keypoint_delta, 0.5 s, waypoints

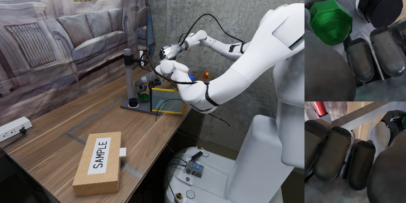R 45 331 981, -63 76 16, 68 44 58, 74, tips -53 -119 236, -52 -209 237, -13 -141 136, 7 -140 130, 21 -146 122. L -51 489 880, -4 98 -17, -97 0 24, 52, tips -66 140 221, -66 204 221, -25 149 130, -6 151 126, 10 156 118. Camera 546, 0 51 86, 100 0 0

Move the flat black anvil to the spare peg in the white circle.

R500500500497497498502501503t500500500i500501500 L500508502541500489456500510t500500500
